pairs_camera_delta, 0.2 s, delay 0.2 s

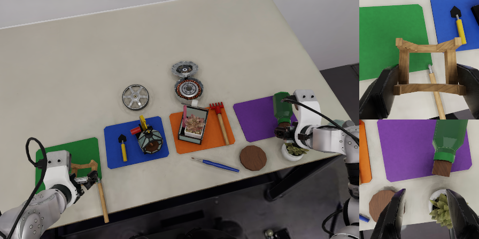R 289 32 697, -9 -5 99, 100 -3 9, 51. L -244 141 645, 7 -16 98, 99 -14 -9, 64. Camera 712, 0 -48 -88

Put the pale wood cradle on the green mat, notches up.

R: position x=+17 y=-8 z=+14 rotation rx=-7.8 ry=+4.9 rz=+4.8 grip=-1 | L: position x=-61 y=+1 z=+13 rotation rx=+0.0 ry=-8.8 rz=-6.3 grip=-41
